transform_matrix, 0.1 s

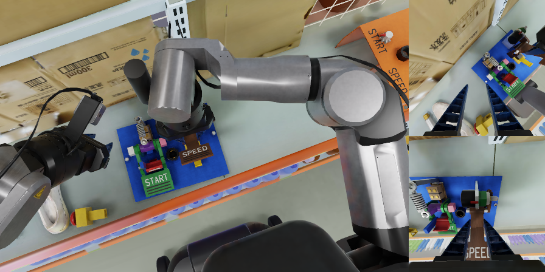R 348 -4 87, -15 0 -99, -3 -100 0, 30. L 395 188 138, 30 -30 -91, -71 -71 0, 40. Camera 205 11 846, 18 -6 -98, -33 -94 0
right matrix: 0.989 -0.029 -0.146 0.348 -0.029 -1.000 0.002 -0.004 -0.146 0.003 -0.989 0.087; gripper: 0.030
left matrix: 0.644 -0.705 0.297 0.395 -0.640 -0.709 -0.295 0.188 0.419 0.000 -0.908 0.138; gripper: 0.040

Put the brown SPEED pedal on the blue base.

right matrix: 0.989 -0.034 -0.144 0.347 -0.034 -0.999 0.003 -0.004 -0.144 0.002 -0.990 0.084; gripper: 0.000
left matrix: 0.643 -0.705 0.298 0.395 -0.641 -0.709 -0.295 0.188 0.419 -0.001 -0.908 0.138
